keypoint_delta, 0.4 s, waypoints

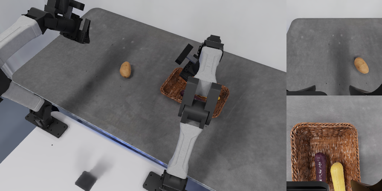R 247 773 636, -19 92 34, 58 -18 80, 74. L -275 653 784, 35 67 65, 87 2 -49, 74. Camera 895, 0 81 59, 100 0 0

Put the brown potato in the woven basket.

R334512524482469590542476519 L500500500500500500500500500
